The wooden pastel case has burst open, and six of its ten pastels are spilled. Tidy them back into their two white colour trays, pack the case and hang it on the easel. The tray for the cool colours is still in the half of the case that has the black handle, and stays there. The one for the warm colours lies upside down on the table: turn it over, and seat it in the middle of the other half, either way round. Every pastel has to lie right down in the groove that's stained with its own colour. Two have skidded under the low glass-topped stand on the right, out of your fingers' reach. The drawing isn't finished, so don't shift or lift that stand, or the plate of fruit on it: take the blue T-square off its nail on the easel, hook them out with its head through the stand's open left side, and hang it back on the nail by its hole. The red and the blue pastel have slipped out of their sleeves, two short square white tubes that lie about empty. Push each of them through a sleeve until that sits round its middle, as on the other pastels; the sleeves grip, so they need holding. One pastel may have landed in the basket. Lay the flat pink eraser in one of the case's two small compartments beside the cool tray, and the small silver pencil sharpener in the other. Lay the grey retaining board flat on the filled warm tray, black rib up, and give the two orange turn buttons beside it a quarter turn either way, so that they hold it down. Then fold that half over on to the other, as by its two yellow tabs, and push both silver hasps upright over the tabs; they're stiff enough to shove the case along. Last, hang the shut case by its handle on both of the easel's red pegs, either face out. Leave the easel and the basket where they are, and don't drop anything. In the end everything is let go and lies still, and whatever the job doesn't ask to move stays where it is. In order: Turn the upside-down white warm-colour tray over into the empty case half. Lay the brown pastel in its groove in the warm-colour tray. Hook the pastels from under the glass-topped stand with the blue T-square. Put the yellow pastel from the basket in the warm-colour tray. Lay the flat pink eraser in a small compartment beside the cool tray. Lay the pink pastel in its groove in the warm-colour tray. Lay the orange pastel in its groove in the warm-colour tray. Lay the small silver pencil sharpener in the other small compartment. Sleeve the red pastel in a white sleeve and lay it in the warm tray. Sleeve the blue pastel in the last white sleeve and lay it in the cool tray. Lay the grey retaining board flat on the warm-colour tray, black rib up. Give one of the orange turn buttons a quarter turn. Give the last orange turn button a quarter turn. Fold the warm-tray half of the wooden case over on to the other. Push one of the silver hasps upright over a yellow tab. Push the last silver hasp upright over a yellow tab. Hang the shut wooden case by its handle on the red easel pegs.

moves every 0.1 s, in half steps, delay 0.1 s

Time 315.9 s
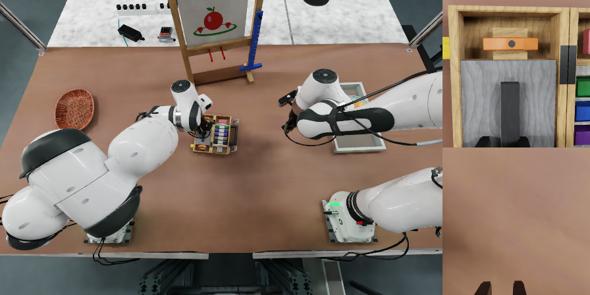C570 R578706345500600499583500556020e627563270 L475725353512599499599488490023e436590263

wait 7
L502494499
L502488499
L502474499
L502462499
L502446496
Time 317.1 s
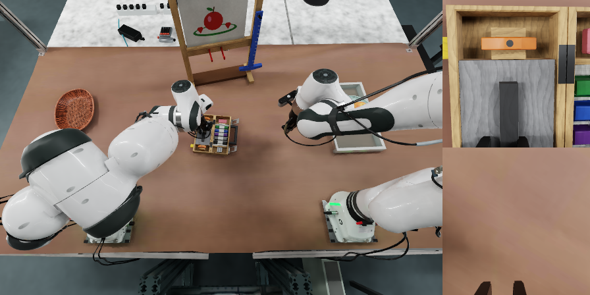C570 R578706345500600499583500556020e627563270 L475725353511599500599489488023e436590262

L503432495
L503432487496500498500
L503438479495502497500
L501450473496516498500
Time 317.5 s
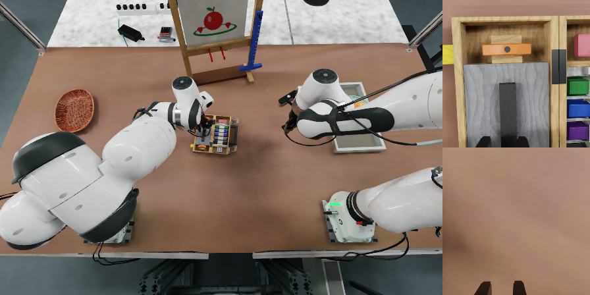C570 R578706345500600499583500556020e627563270 L475719354510600501599491486023e434588260

L500460469496530498500
L499466467497544500500
L499470467499552498500
L496472467499554498500
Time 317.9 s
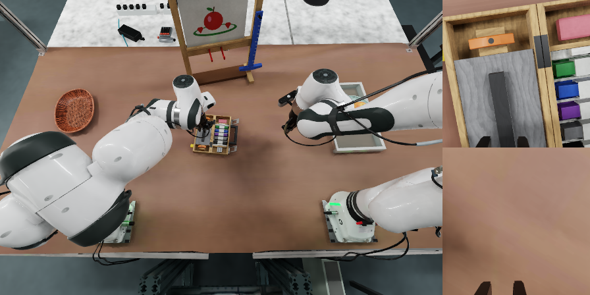C570 R578706345500600499583500556020e627563270 L475716351507600500593493465023e432586259

L498472466499554498500
L498474466499554498500
L499476464499556498500
L500478466500556497500
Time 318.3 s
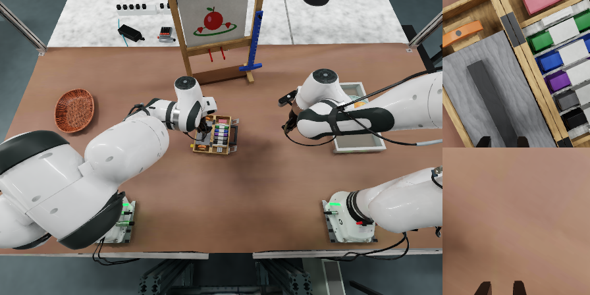C570 R578706345500600499583500556020e627563270 L474716348505600499580495440023e430584259

L500478466500556497500
L502480465500556497500
L502480465499556496500
L502482465499556496500
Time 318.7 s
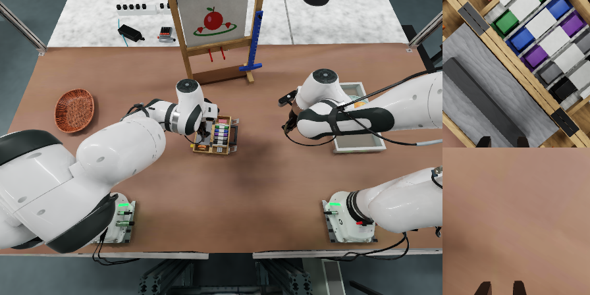C570 R578706345500600499583500556020e627563270 L474715344502600498559497420023e427581258

L502482465499556496500
L502482465500556497500
L503482463500556497500
L505484465500556497500
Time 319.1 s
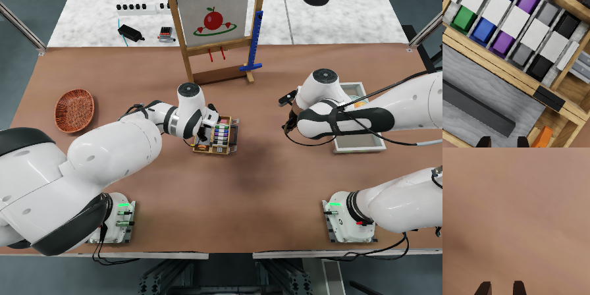C570 R578706345500600499583500556020e627563270 L474715340500600499534499406023e425579258

L503486466500556497500
L503488469500554497500
L503490472499554496500
L504492473499550496500
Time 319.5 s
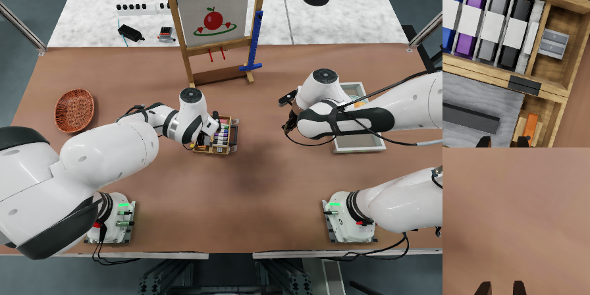C570 R578706345500600499583500556020e627563270 L474716337498600500510500400023e423578257

L502494475499548496500
L502500477499532496500
L502502480498518494500
L503504485498508494500
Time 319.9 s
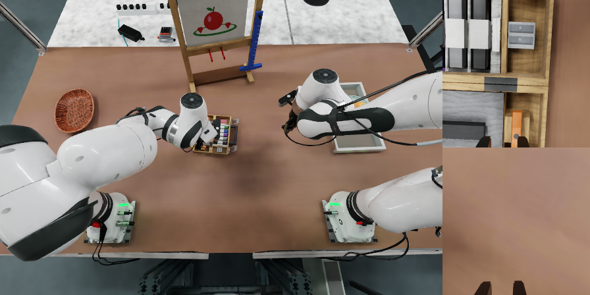C570 R578706345500600499583500556020e627563270 L473718335498600501491501400023e422578257

L505504488498504494500e492494506
L506500492498502494500
L506502495498500494500
L507506496498500494500
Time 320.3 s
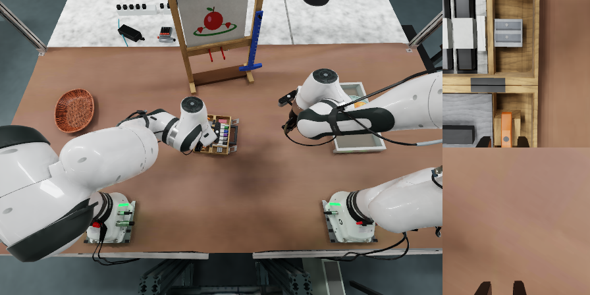C570 R578706345500600499583500556020e627563270 L473720333497600501489501401023e423578258

L507506499496500493500
L508502501498500494500
L508498504499498493500
L508496504499498493500
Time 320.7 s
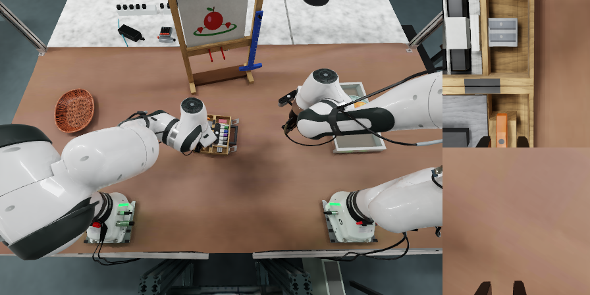C570 R578706345500600499583500556020e627563270 L473721333497600500489500401023e423578258

L510496502499498493500
L510496502499498493500
L507496502
L504498502
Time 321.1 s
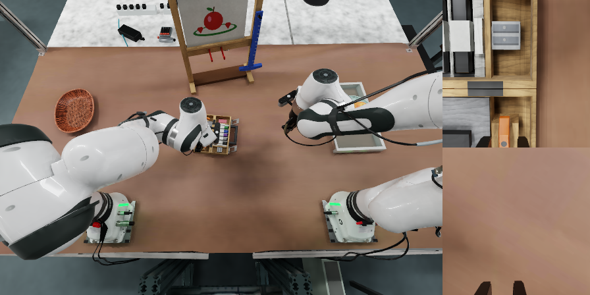C570 R578706345500600499583500556020e627563270 L474720333500600500489500401023e423578258

hold
hold
hold
L502498496
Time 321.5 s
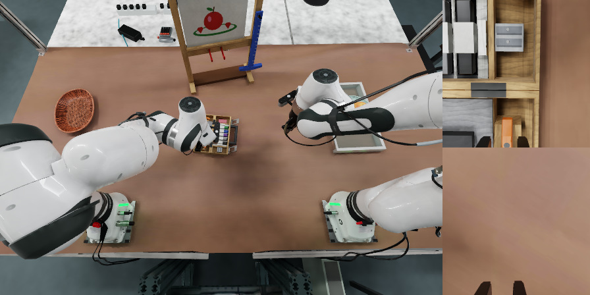C570 R578706345500600499583500556020e627563270 L474721333500600500490500401023e423578258

L502498496
L500498497
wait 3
L499502498
L497508497
L496514498
L497518500
L498518501
L498518504
